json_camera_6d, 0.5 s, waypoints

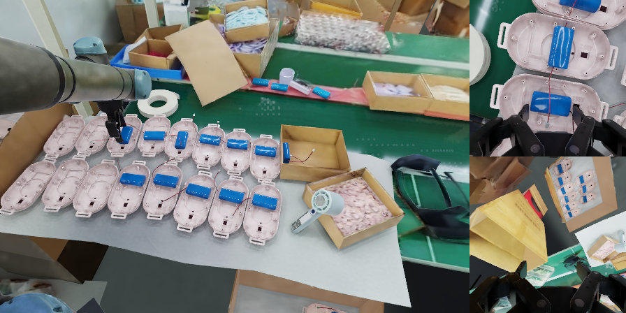R 415 280 186, 34 32 88, -73 -50 47, 87. L -387 -79 1025, 1 69 72, 15 71 -69, 78. Camera 749, 1 -66 -75
{"right": {"position": [0.415, 0.280, 0.186], "rotation": [-0.593, 0.802, -0.064, -0.729, -0.502, 0.465], "gripper": 0.087}, "left": {"position": [-0.387, -0.079, 1.025], "rotation": [0.988, -0.117, 0.097, 0.152, 0.710, -0.688], "gripper": 0.078}}

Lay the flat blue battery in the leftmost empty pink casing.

{"right": {"position": [0.415, 0.280, 0.186], "rotation": [-0.593, 0.802, -0.064, -0.729, -0.502, 0.465], "gripper": 0.088}, "left": {"position": [-0.387, -0.103, 1.000], "rotation": [0.988, -0.115, 0.100, 0.152, 0.712, -0.686], "gripper": 0.088}}
